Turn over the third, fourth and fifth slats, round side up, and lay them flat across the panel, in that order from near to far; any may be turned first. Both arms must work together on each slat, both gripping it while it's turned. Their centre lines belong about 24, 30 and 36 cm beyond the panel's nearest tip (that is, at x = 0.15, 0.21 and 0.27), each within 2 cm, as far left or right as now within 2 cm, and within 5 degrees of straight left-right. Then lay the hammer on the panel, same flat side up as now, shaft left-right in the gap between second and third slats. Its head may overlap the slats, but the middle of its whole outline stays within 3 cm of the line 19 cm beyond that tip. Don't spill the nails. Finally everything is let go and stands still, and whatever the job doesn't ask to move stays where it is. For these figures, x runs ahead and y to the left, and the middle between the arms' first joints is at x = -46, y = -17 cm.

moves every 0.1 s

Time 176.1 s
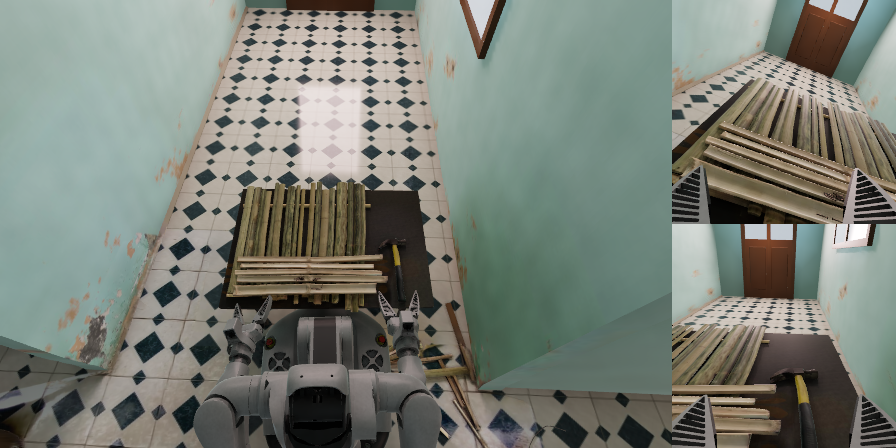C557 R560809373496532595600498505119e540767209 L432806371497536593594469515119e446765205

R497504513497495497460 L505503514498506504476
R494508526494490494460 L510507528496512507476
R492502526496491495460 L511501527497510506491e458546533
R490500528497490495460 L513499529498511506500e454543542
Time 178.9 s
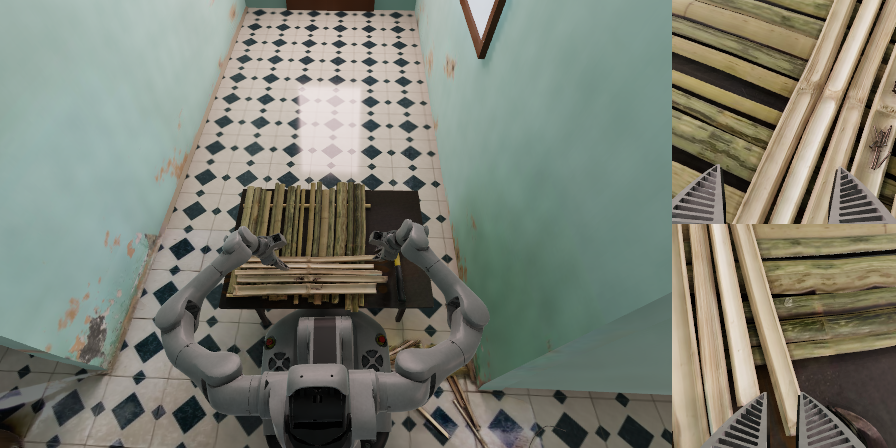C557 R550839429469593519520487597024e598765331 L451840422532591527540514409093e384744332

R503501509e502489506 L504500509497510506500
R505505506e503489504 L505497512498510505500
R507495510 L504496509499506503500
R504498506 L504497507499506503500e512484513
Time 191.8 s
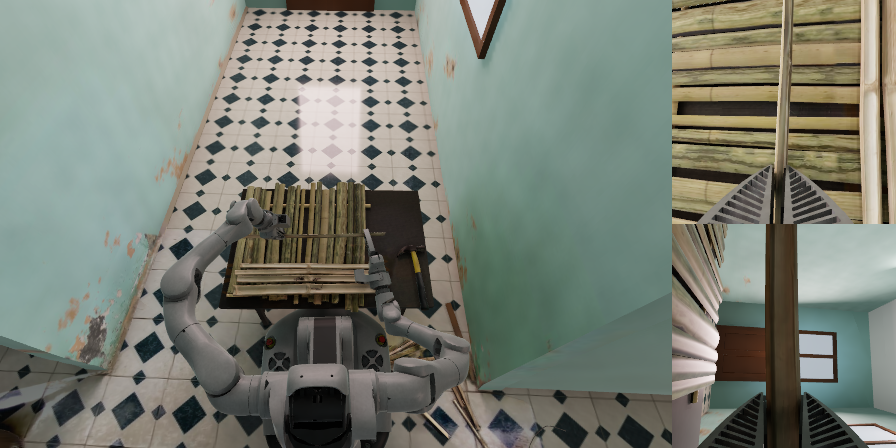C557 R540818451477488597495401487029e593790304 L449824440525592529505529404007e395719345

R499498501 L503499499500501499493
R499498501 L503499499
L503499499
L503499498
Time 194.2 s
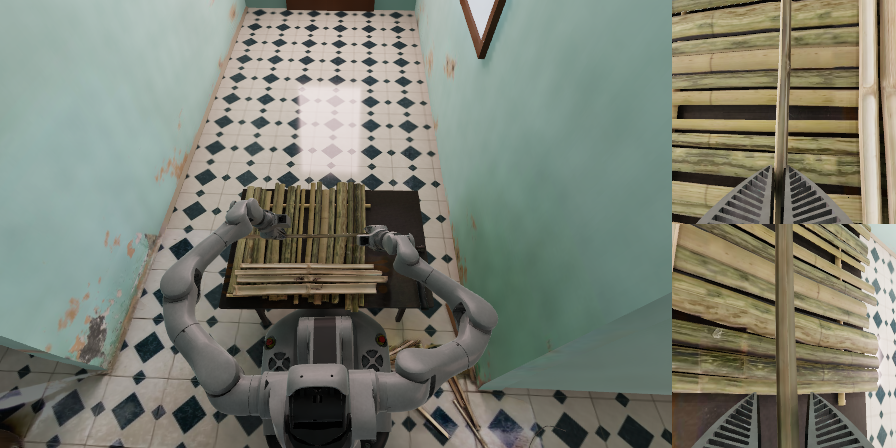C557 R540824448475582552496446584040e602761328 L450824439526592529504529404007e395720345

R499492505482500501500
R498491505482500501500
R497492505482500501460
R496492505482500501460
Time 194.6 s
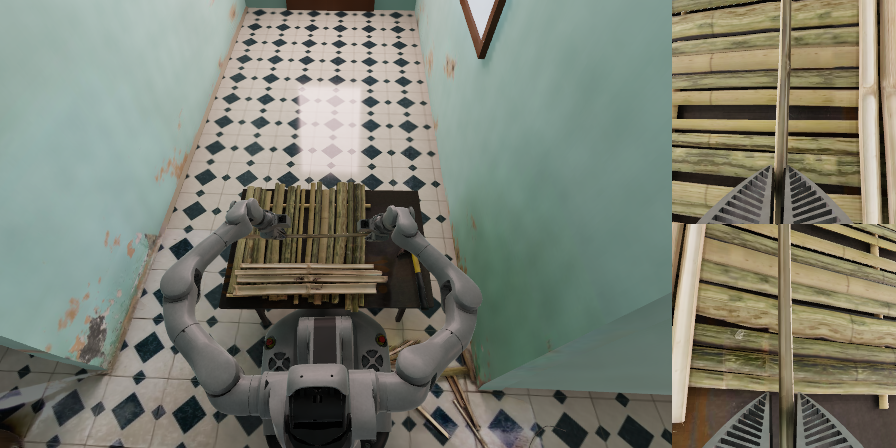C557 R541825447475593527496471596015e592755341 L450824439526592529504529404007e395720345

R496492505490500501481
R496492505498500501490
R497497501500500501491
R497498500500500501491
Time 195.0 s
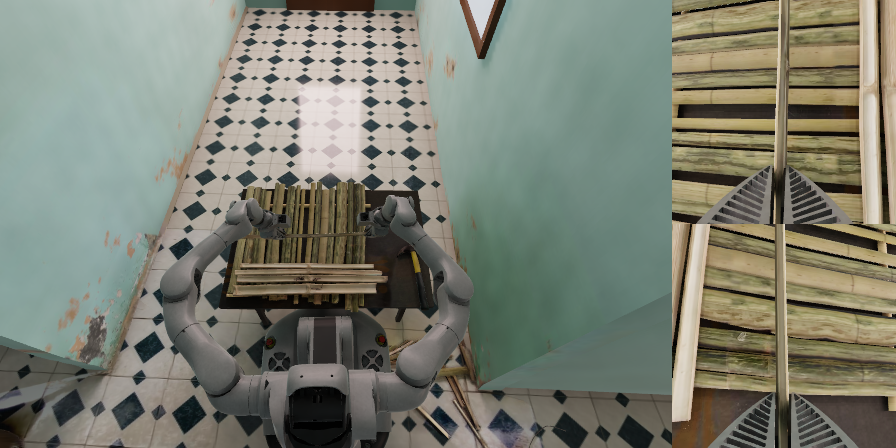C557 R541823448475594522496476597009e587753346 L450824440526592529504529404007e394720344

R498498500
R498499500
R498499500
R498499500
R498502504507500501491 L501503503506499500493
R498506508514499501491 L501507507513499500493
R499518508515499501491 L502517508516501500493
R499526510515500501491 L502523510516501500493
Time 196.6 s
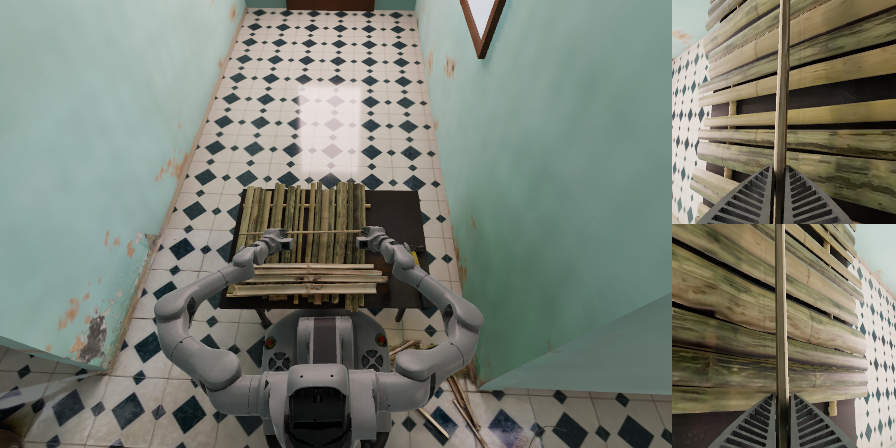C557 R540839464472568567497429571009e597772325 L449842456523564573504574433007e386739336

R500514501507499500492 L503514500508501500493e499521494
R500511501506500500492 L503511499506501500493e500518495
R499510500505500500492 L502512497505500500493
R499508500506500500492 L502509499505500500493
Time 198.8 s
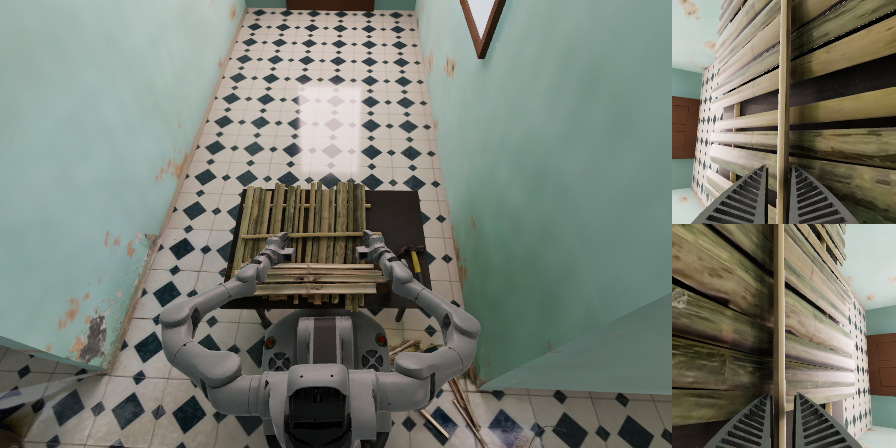C557 R540845464472558577497419559018e597777319 L450849457524553581503583445017e386749333

R499496489 L501497488
R499495485 L499497484
R502493477493501502500 L499496477492499501500
R504491470487502503500 L499494472485498502500
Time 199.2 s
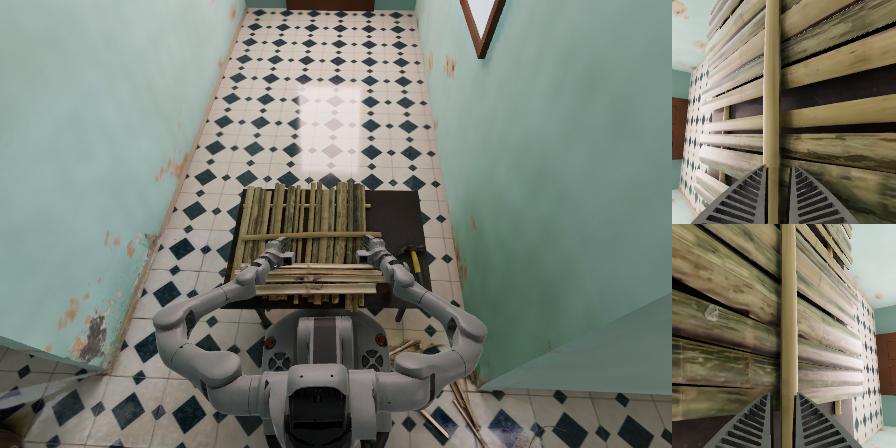C557 R540844456472563573498424565018e601775316 L450848448524560577503579438017e383746331

R506487469486502502500 L499487473484498502500
R505488468486502502500 L499487473484499501500
R504490479492501502500 L499490483490499500500
R504491478491501502500 L499491482490499501500
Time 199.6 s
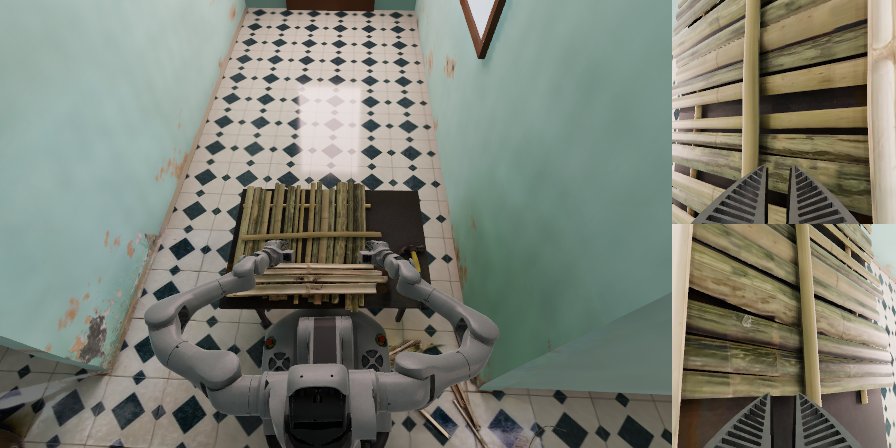C557 R542842445472572563501434575018e606769315 L450844439522572565503567426017e381738330

R504494469487502502500 L500495472485499501500
R503492482492502501500e503496499 L501493483490499501500e500494501
R502494484492501501506e501498500 L500495486491499501540e502496503
R500502476489501502506 L502504477487499501540
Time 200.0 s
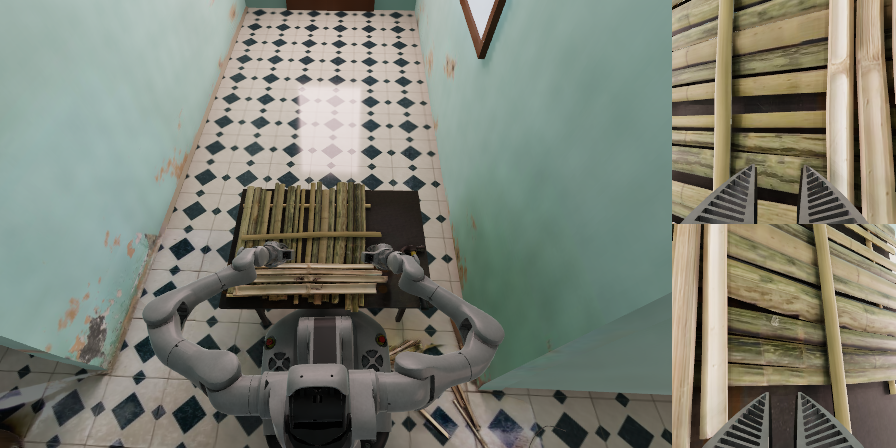C557 R544841434472582550505449586021e608766315 L450843428521584550503551414045e381734332

R500499481491501502500 L501499484489499501540
R501495487491502502500 L501497489490499501540
R501496488491502502500 L501500488489499500528
R500495492493501502500 L502499490490499500511
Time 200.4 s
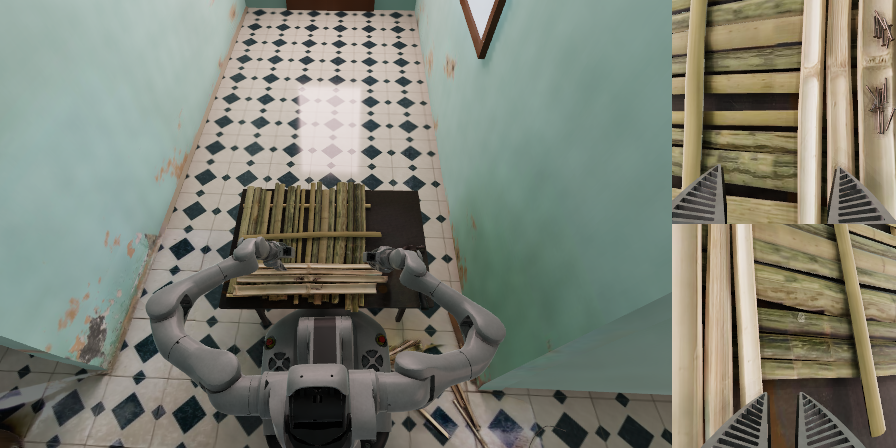C557 R545842426471587540508461592023e608765317 L450842422519591537503537407092e384731335

R499496494494500502500 L502499493493500500500
R499497495494501502500 L504500494493500500500
R498497495493501502500 L503501493491500500500
R498498495493501502500 L504500495491500500500
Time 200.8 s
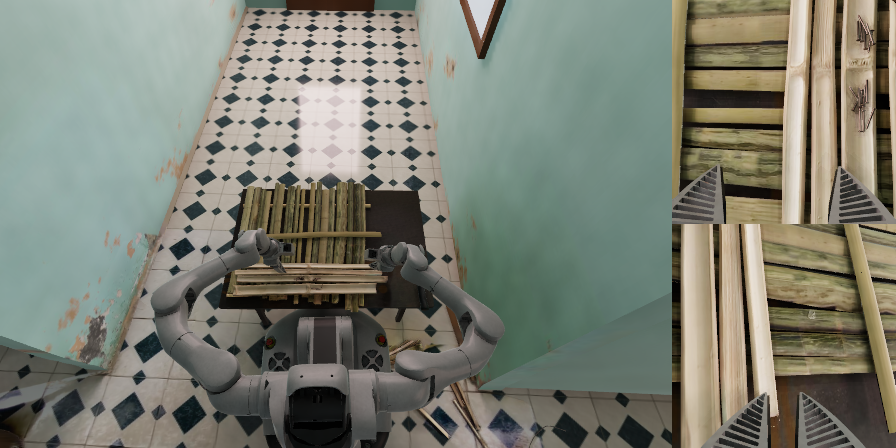C557 R546842423470590532510470595023e606764320 L450842419519595526504526403093e387729339

R498499496493501502500 L504500496491500501500
R497499497495500501500 L505500497495500500500
R497499498492501502500 L505500498491500500500
R498501497487502502500 L503503495484499501500
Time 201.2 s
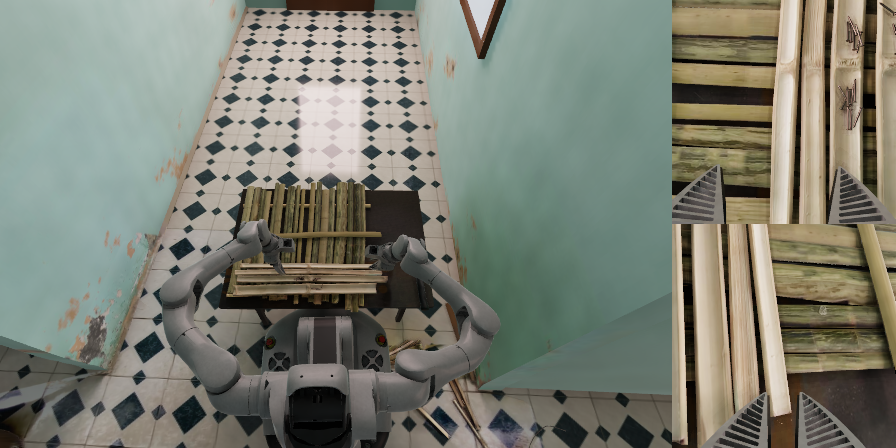C557 R546844420469593521512482598023e604763324 L449842416517598512505512401093e393728343

R497498501492501502500 L506499500490500500500
R496494505 L508498502
R497497501 L505500498
R496497500 L504500498
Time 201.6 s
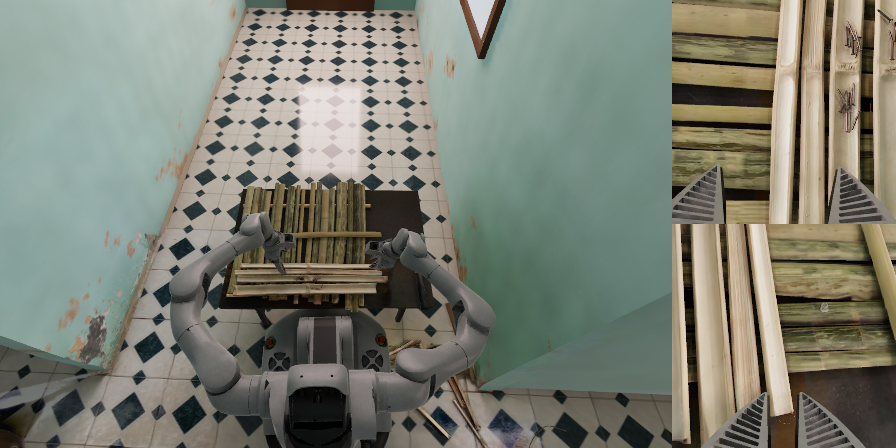C557 R546844421469593517513486598023e602763327 L450842417518598508505507400093e398727347

R496497500 L503500498
R497498500 L503500498
R498499500 L502500498
L502500499
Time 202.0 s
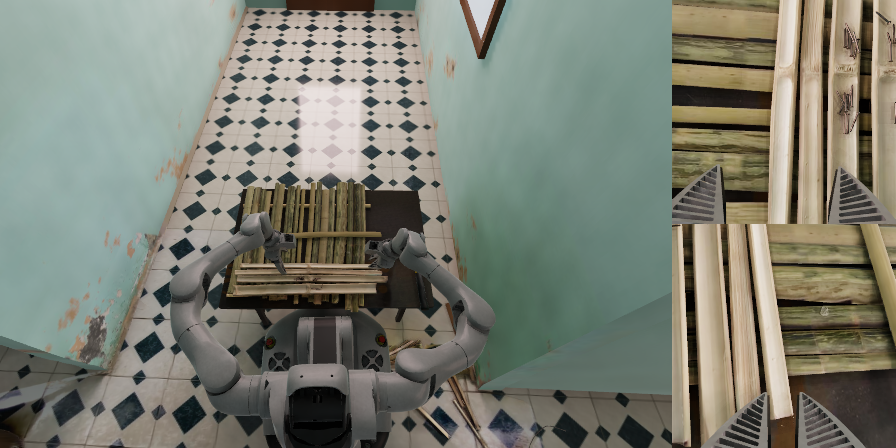C557 R545843421468593517512486598023e602763327 L451842417518598507505506400093e398727347

hold
hold
hold
hold
R500506502500500500477 L500503500
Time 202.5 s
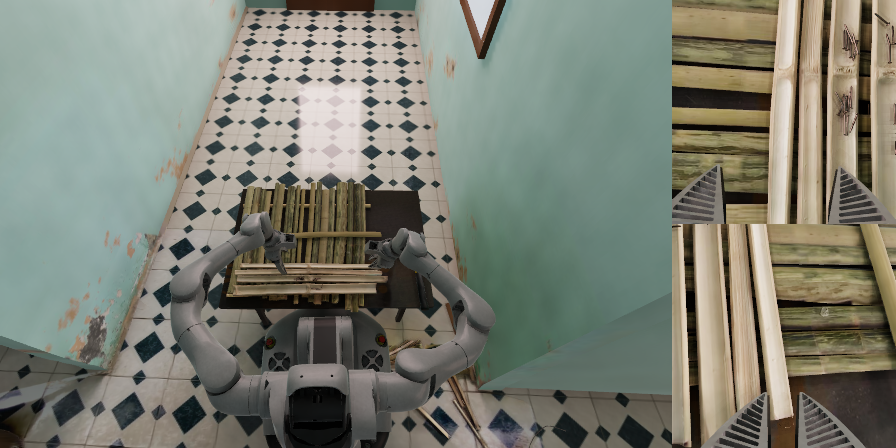C557 R545843421468593517512486598023e602763327 L451842416518598507504506400093e398727347

R500511503500500500477 L500505500500501500500
R500510501500500500495 L500505501
R501510499 L499503502
R501511500 L498503502e504491502
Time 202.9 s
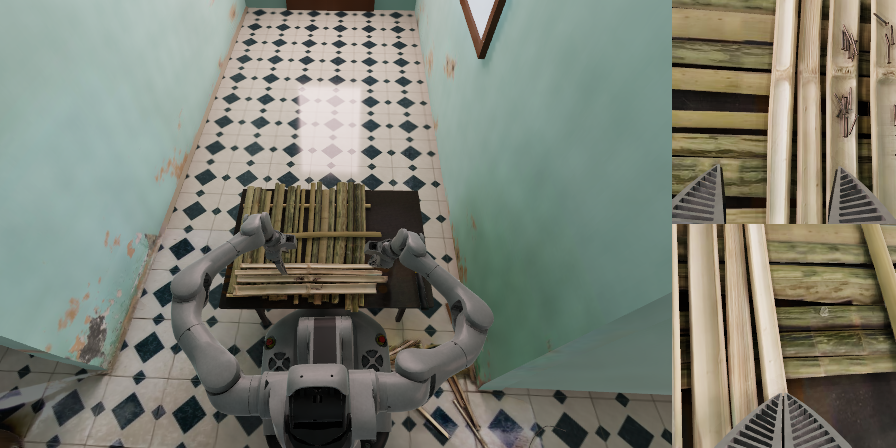C557 R545846422467593517512486598000e601764328 L451844415518598506503505400093e399727347

R501509499 L498503502e504489502
R502508499e501497501 L499494507
R502508499e501496501 L499496505
R503503503 L499500502
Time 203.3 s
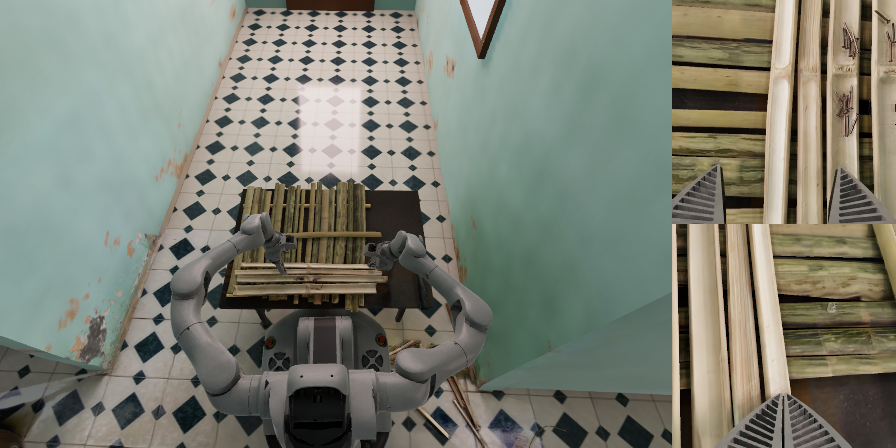C557 R544849421467593517512487598000e601764328 L451843416518598506503506400093e400725348

R502505502
R502506500 Le503492501
R501507499 Le503490502
R501506498 L500495505
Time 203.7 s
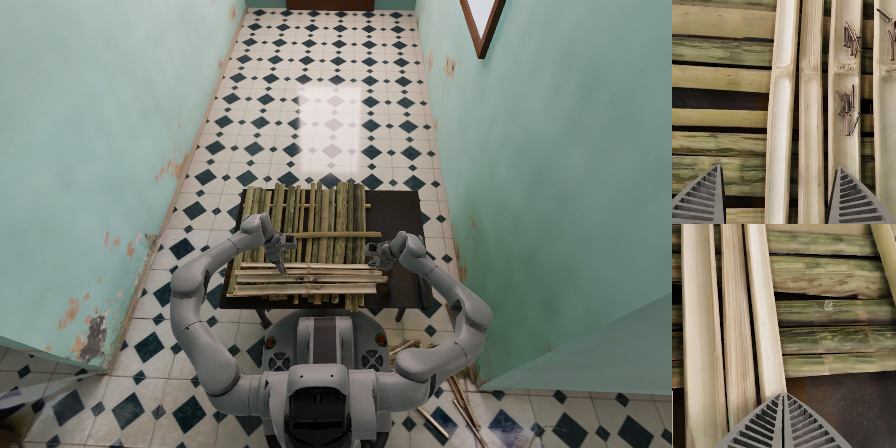C557 R545849422468593517512486598000e601764328 L451844417518598507503506400093e400723348

R501505498
R501504498
R501504498 L499501498
R501504498
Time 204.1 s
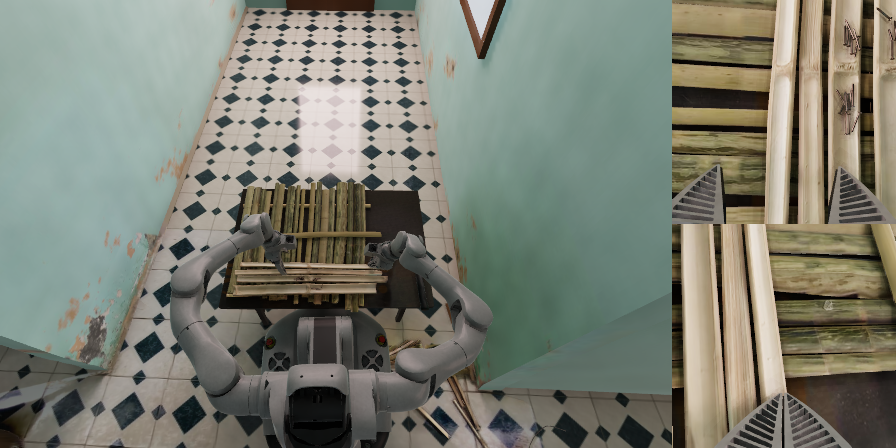C557 R545849422468593517512486598000e601764328 L451844416518598507503506400093e400723348

R501504498
R501504498
R501503499
hold
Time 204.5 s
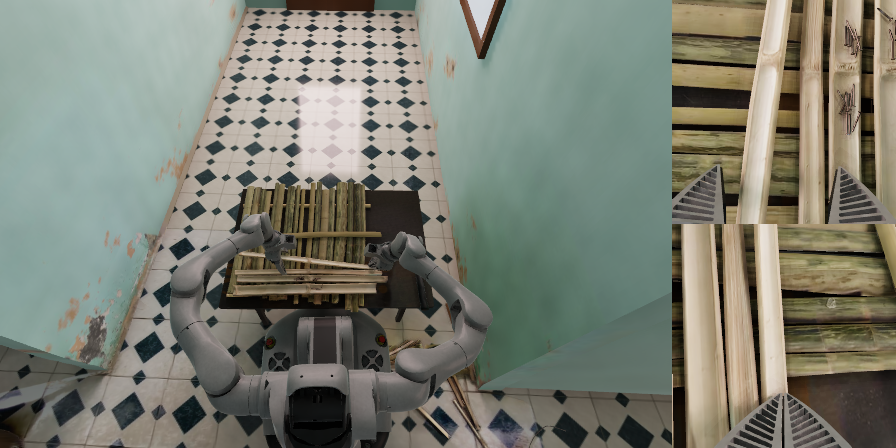C557 R545850422468593517512486598000e601764327 L451843417518598507504506400093e400722348

hold
hold
hold
L500498509500504500460
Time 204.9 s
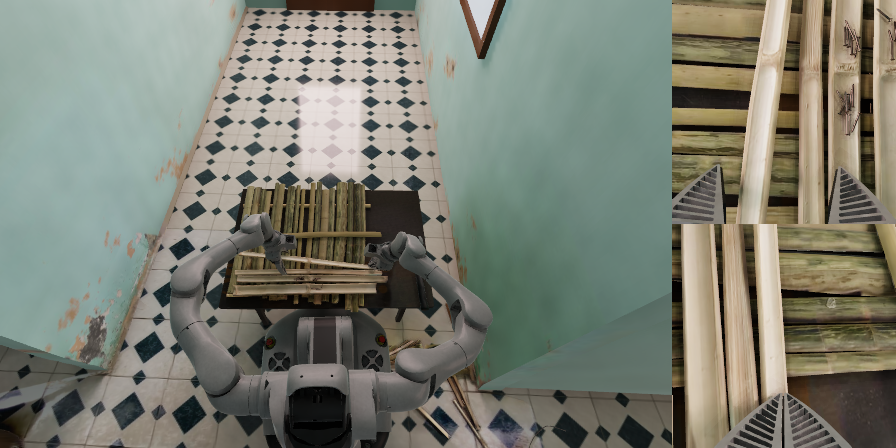C557 R545850422468593517512486598000e601764327 L451843417518598506503506400083e401722349

L500497519500508500460
L500497515501505501460
L501500504500501501460
L499500500500500500469
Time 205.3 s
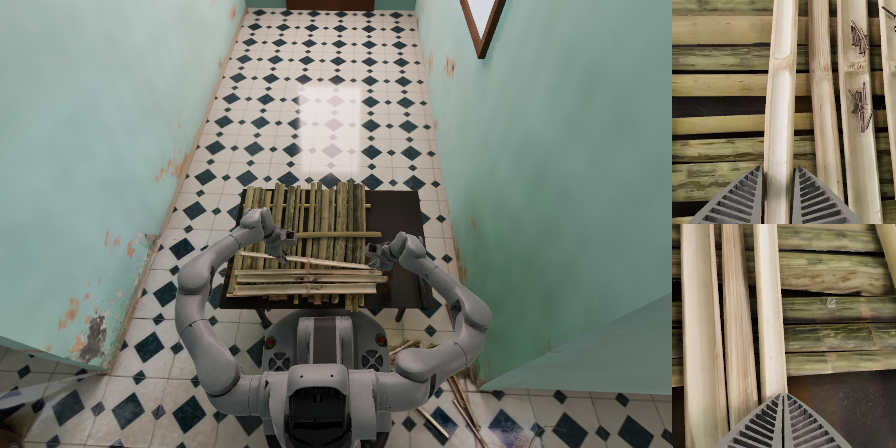C557 R545850422468593517512486598000e601764327 L451843421519598506497507400023e405722350

L498500501500500500486
L497500501500500500486
L498501500500499501486
R498488499499500500500 L498501500
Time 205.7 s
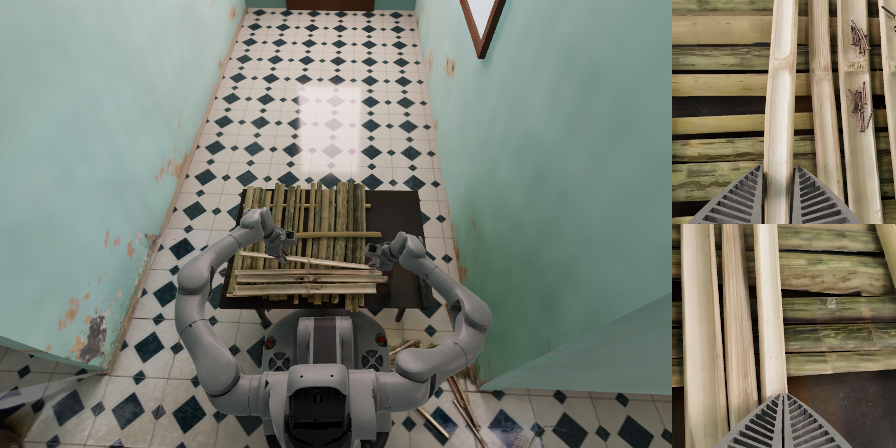C557 R545850422468593516512487598000e600764328 L451843421519598506497507400023e405722350

R496477499498499500500 L498500500
R493477502497498500526
R491485503496498500526 Le504493501
R489491503495497501540 Le505491502
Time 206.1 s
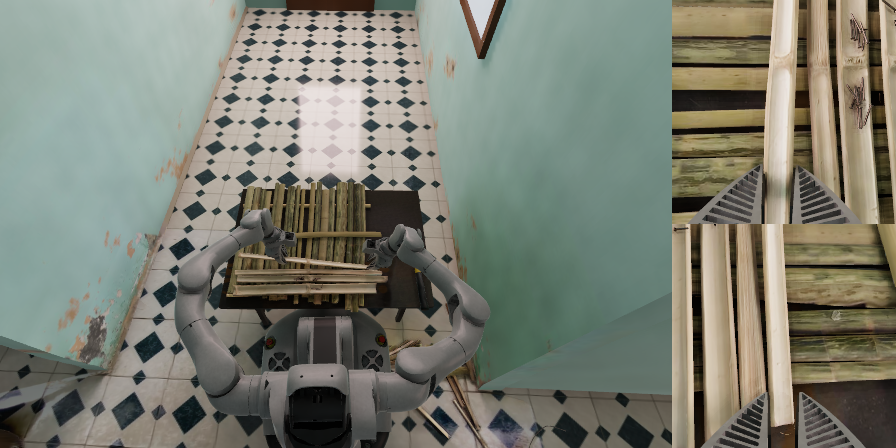C557 R543845420468594509509494599029e598762332 L450843420518598506497506400023e405721351

R489493503495497501529e490488518 L502496504
R491495504497498501538e493487515 L501494501
R493491509499499501527 L500492499
R495494507500499500513 L499488499
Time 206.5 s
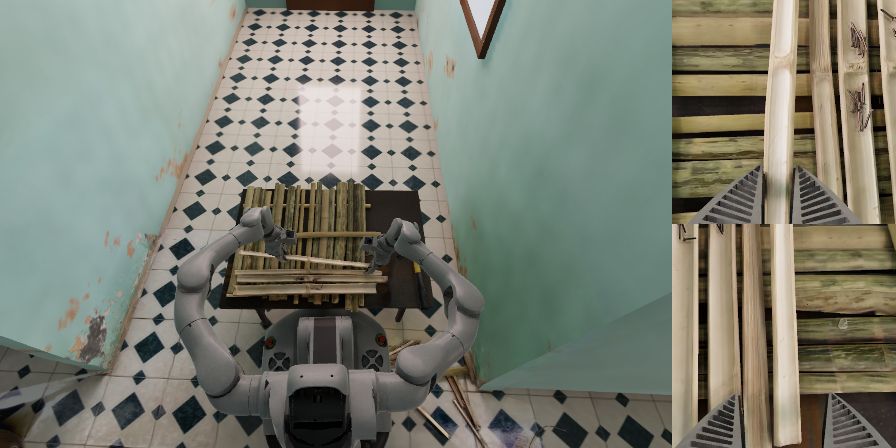C557 R540845420467594503507499600072e595759337 L451840421518598506497507400023e405719351

R496496503 L498488500
R498496502e504490502 L498489500
R499496502e505489502 L499492499e504486500
R500490508 L499494498e505485500
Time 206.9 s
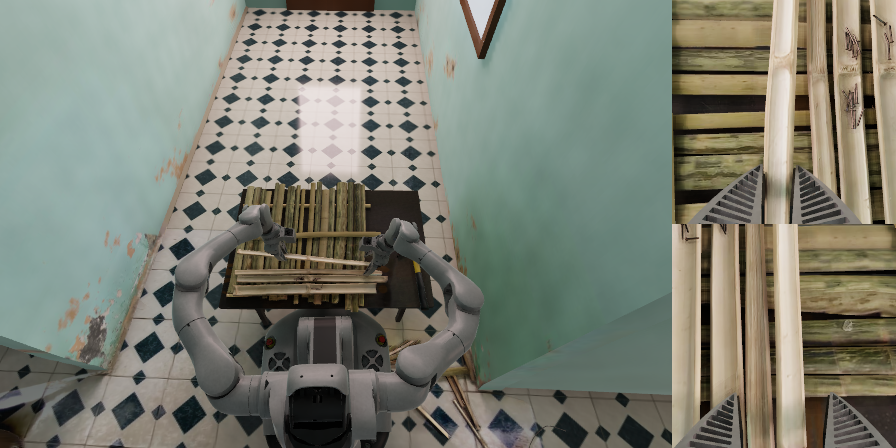C557 R540845420468595503507500600073e596757338 L450837421518598506497506400023e405716350

R499493505 L501491502
L502492501
R499500500 L501495498
R499501500e504491501 L500495497
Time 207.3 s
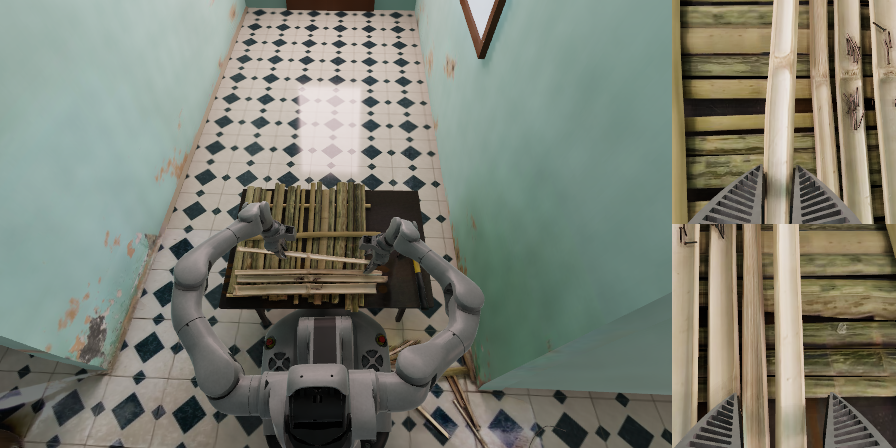C557 R539845420467595503506500600073e596756338 L451834422518598507497507400023e406714350

R499500501500500501460e504491501 L499498498
R502494505501500500460 L499500498
R501499501500500500460 L499501497
R500502498500500500479 L499501498
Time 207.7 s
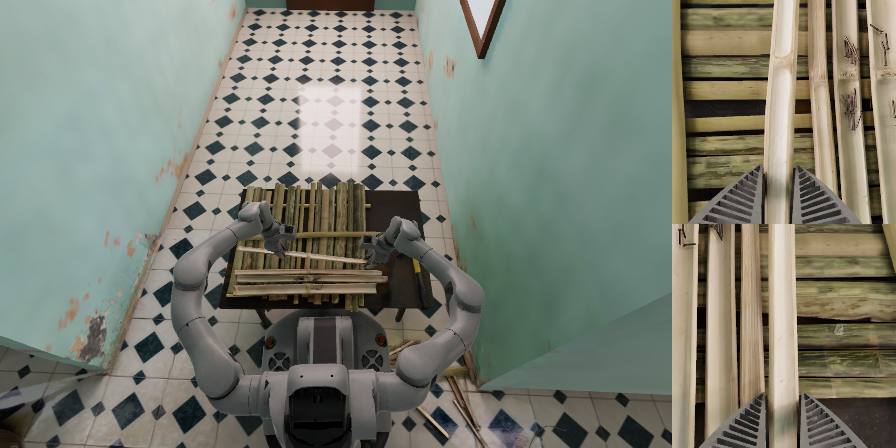C557 R540844421467594503506499600026e596754338 L451833421518598506497507400023e406714350

R500502498500500500484 L498501498
R500502498500500500484 L498501498
R500501500500500500484
hold
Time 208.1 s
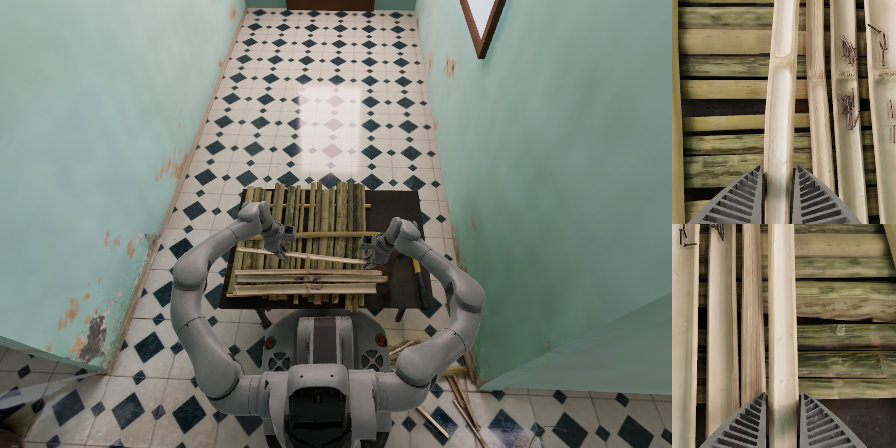C557 R539844421467594503506498600025e597754338 L451833421518598506497506400023e405713350

hold
hold
hold
R501496506508501499490 L500497507508501498490
R501491513516502498490 L500493513516502497490
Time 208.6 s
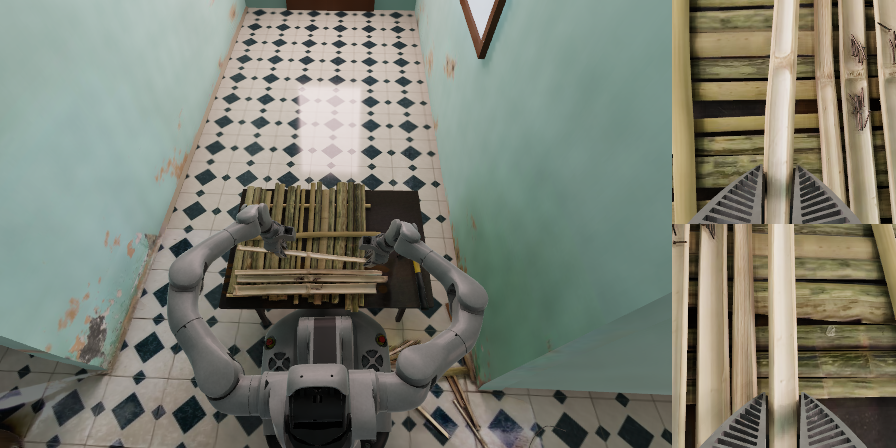C557 R540843424468594512507490599025e599754336 L451833424519597514496515401023e401713347

R501489512518501497490 L498492510518501497490
R501489511518500496490 L499493508518500496490
R501488511518500496490 L498495506518500496490
R500488511518499496490 L498497505518499496490
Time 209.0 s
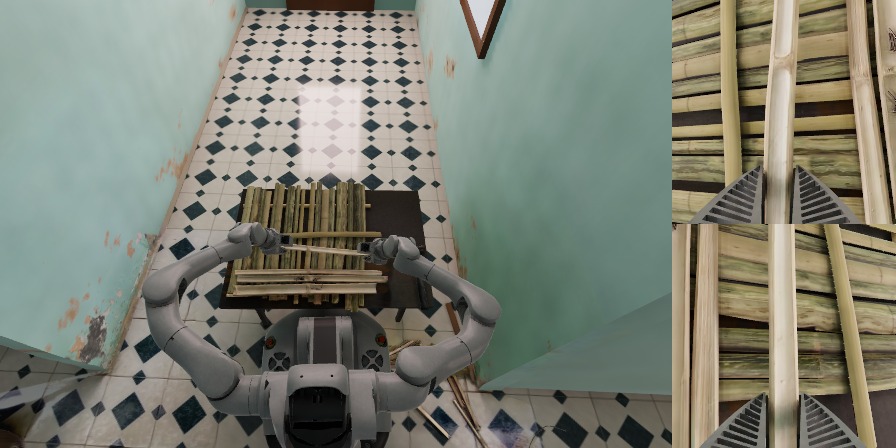C557 R540837430472589535507466594025e605754328 L451831429523590537496539408023e389713339

R500489510518499496490 L498499503518499495490
R500489510518499496490 L497500502518499495490e473521474
R500490509518498496490 L497501501518498496490
R500491509518498496490 L498503500518498496490
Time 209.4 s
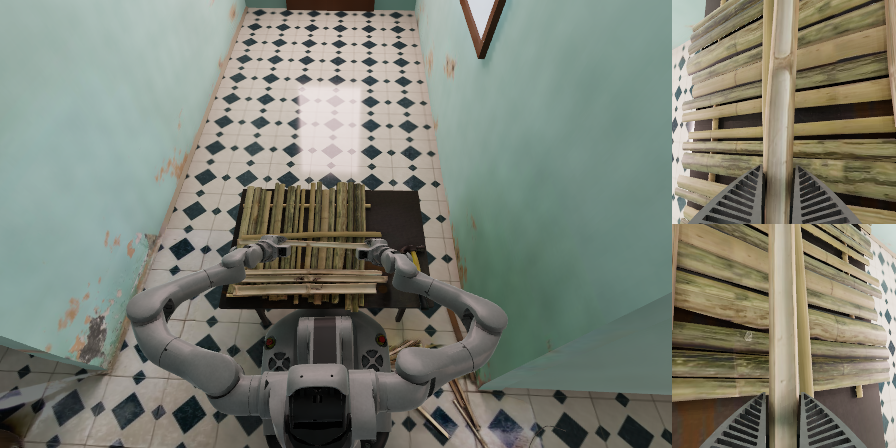C557 R540829439476575561502437578025e609757320 L451829435528571564502567426023e378721328

R500493507518498496490e505514478 L498503499517498496490
R500494506518498497490e504516478 L498503499517498497490
R500498503518499498490 L499503499517498498490
R500498503518499498490 L498503499517498498490
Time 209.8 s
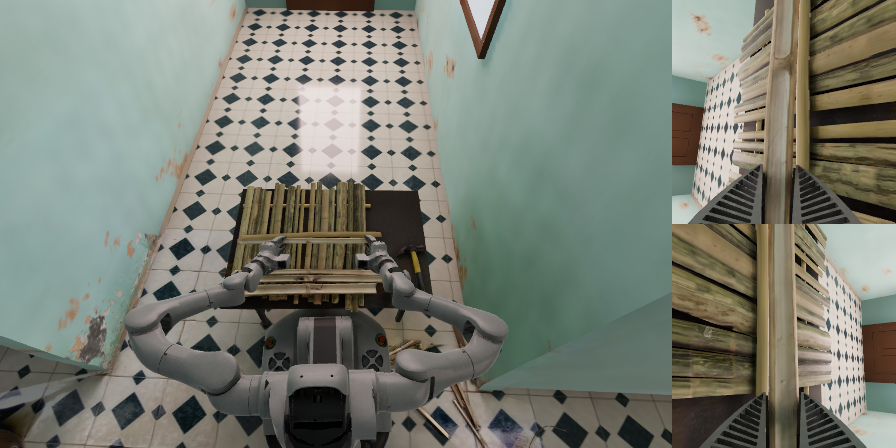C557 R540823444477555580498417556025e611762312 L451827438528549582506585447023e375729324

R499500501517499499490 L498503500517499499490
R500502500517499500490 L499502501518500500490
R501503500517500500490 L499502501518500500490
R500505500517500500490 L499503501517500500490
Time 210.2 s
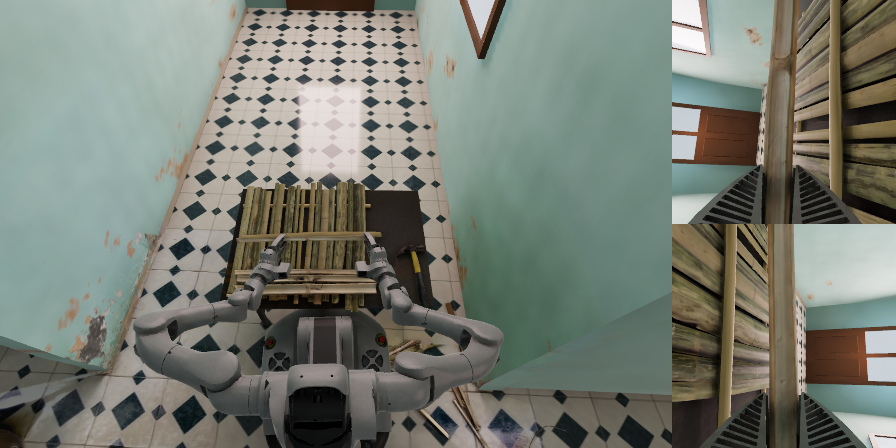C557 R540819446476534591498406534025e610767307 L451825441528527592507595470023e376738324

R501505500517501500490 L499504501517500501490
R501506499517501500490 L500504500518500501490e514538504
R501505499517500500490 L500504500518500500490e516541502
R500509498517500499490 L499510496517499500490
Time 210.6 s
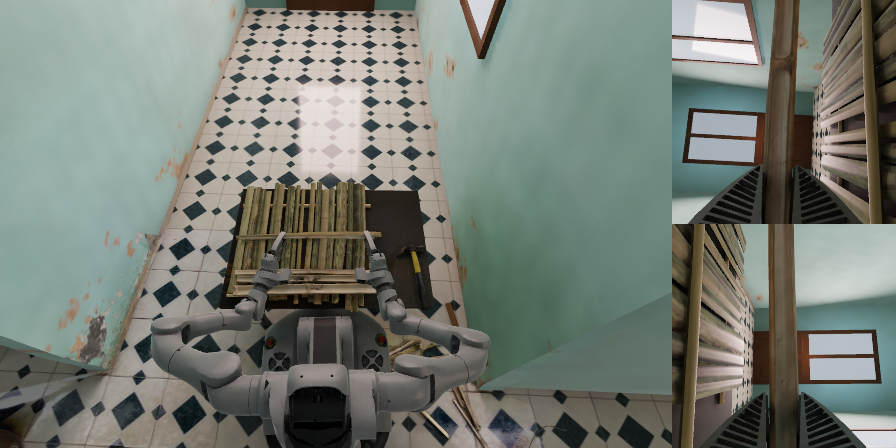C557 R540816447476504597499400503025e604778305 L451822445528497596506600502023e382753327

R501508499517501499490e472534493 L500509497517499500490
R501508499517501500490e467536494 L500507498517500501490
R502511497509501501490 L501509498506500501519e508526491
R501509498 L500510499496500500519e492509484
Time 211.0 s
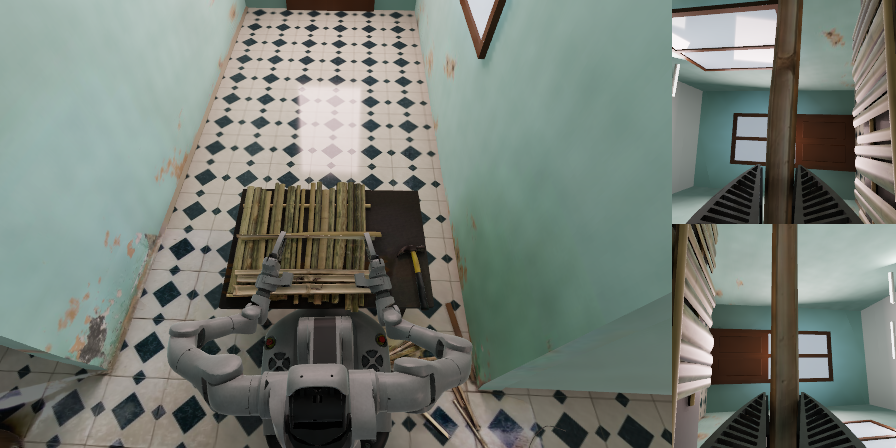C557 R540817447476485596499401485025e595789303 L451821446528481594505598519033e388763327

R500502499 L498512494487500500514
L499511495481500501500
L497501498481499501500
Re496506492 L495499499481499501500
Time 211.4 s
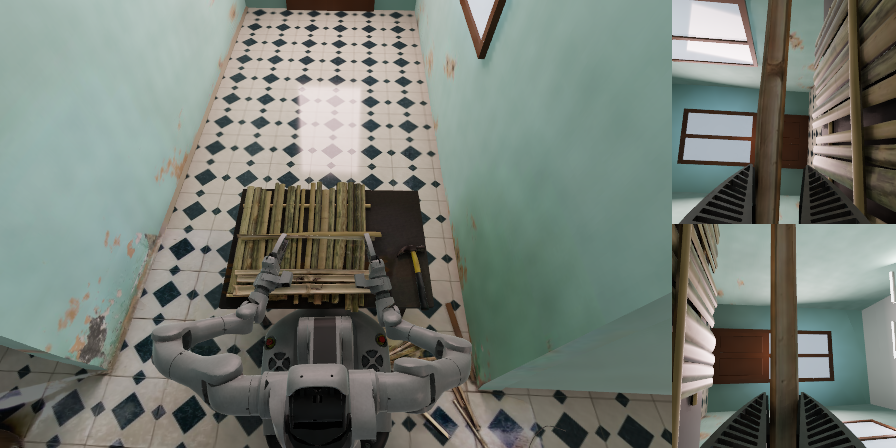C557 R540816447477485596499401484025e595789303 L452826443528506596505600493040e380755322

Re496507491 L496499498481499501500
R498507497 L496498498481499501500e484472489
L496497498481499501500e487473490
R500498501 L496500496481499501500
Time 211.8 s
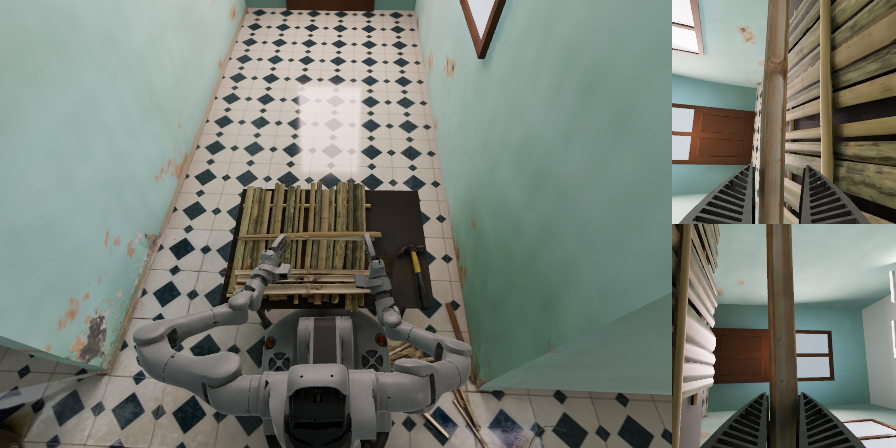C557 R540818446477486596499401485024e594790301 L451827440528530591505595468040e374744319

R500498501 L497496499481500501500
L498493500481500501500
L499493500482499501500
Re497505493 L499494501482499501500
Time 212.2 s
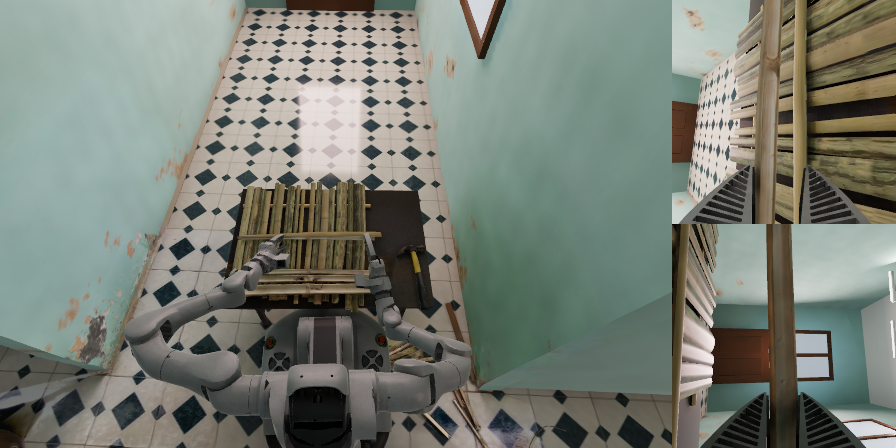C557 R540817447477485596499401485024e594790301 L450827437527555579504581442040e373734319

Re496505492 L501495502481500501500
R500504497 L500496503481500501500
L501494504482500500500
L503494503482500500500e516491522
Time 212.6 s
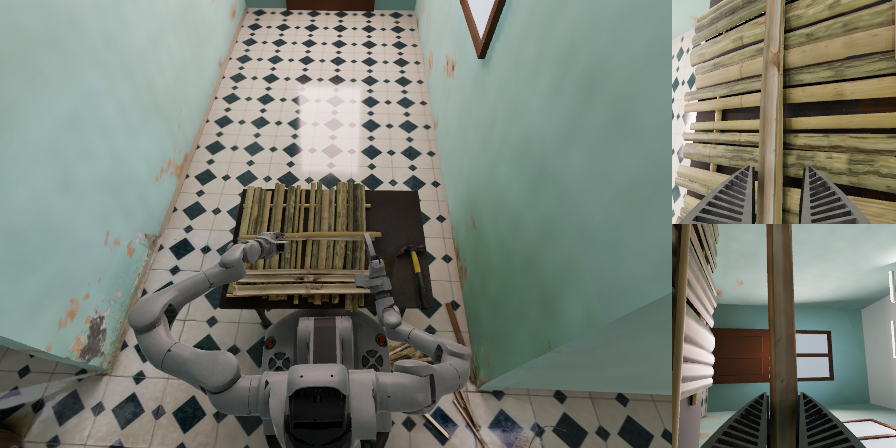C557 R540817447477486596499401485024e593792299 L449826435526575561505562422040e376727326

L504495503481500500500e520492525
L505500500481500500500
L506497502481501500460
L506497502481501500460
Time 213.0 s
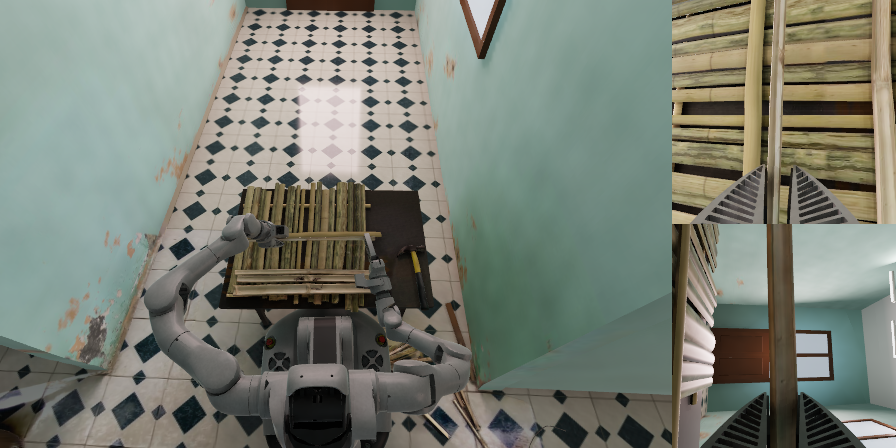C557 R540817446477486596499401485024e593792299 L448824434525590534505534406014e386723337

Re497504495 L506497503489501500481
Re497504496 L506497502497501500491
R498504498 L504500498499501500492
R498501499 L504500498500501500492
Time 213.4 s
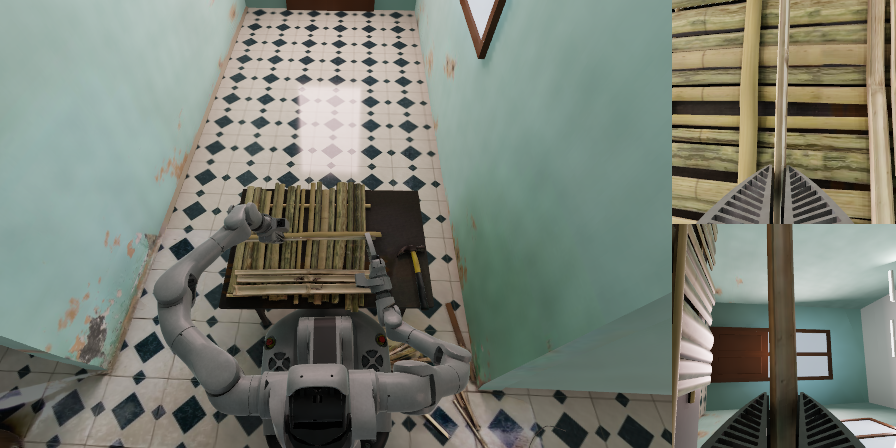C557 R541817447477485596499401484024e592792298 L449823435525592529505529404008e391721342

R498501500 L504500498
R498501500 L504500498
R498501499 L504500498
R498501499 L504500498
R498501500497499500519 L504500498
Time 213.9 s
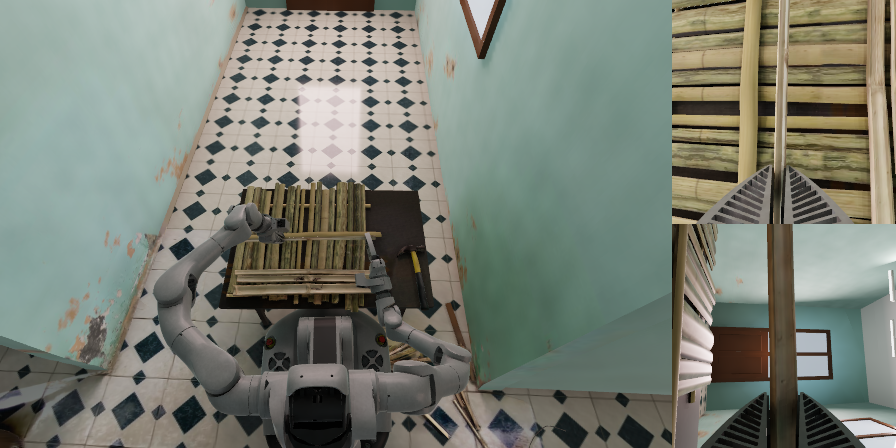C557 R541817447477486596499401485026e593792298 L449823435525592529505529404007e391721342

R498501500494499500519 L504500498
R499500499488499500514 L504500498500501499494
R504500500483500500500 L503500498500500499494
R505495501482500499500 L501501498499500500494
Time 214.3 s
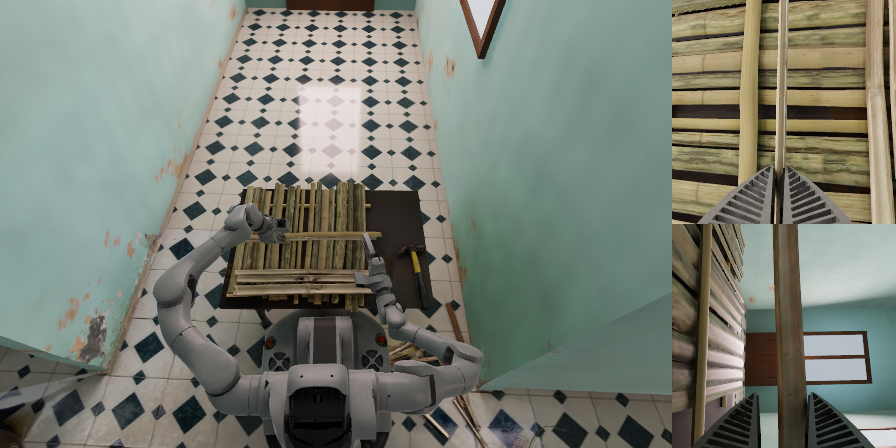C557 R539820446475502597500400502041e599787297 L450823435526592529505529404006e391721341

R505495502482500499500 L500501499
R506493502482500499500
R506492502482500499500
R505491502482500499500
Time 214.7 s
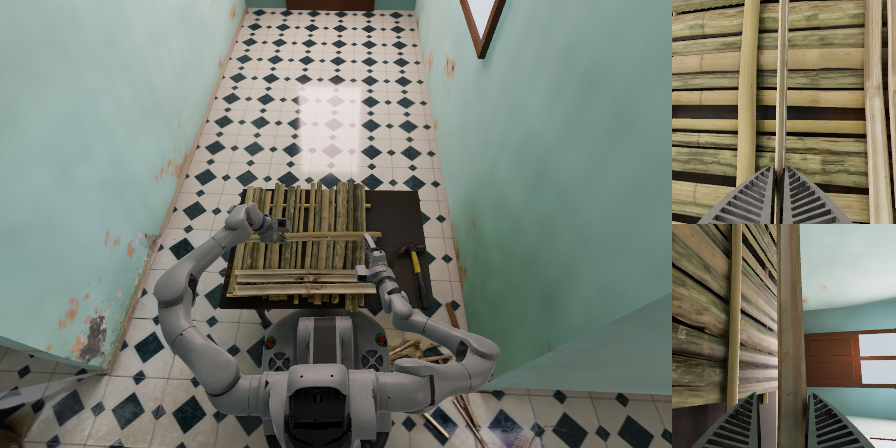C557 R539823445474534590499406535041e608776301 L450823434526592529505528404006e391721342

R505491503483500500500
R505490504483500500500e503487516
R504490504483500499500e500490519
R502494501482500500500
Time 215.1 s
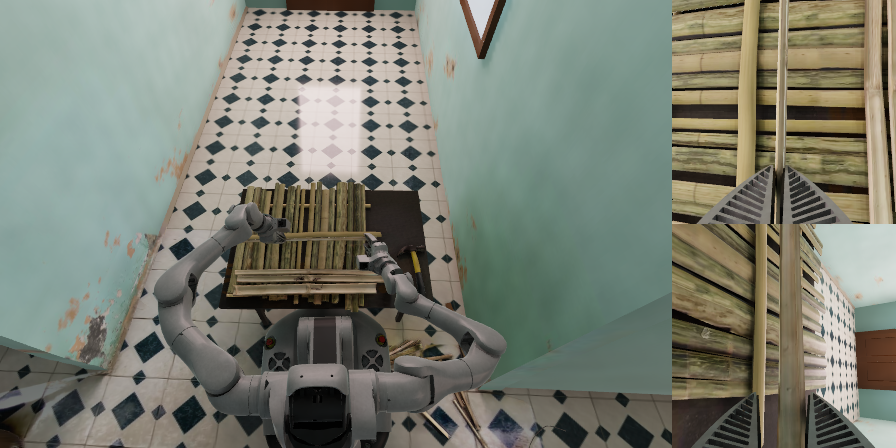C557 R540824444474558577497420560041e609770308 L450823434526592528505528404006e391721342

R502490504482500500500
R504488508483500500500
R502488508483500500500
R500490507482500500500
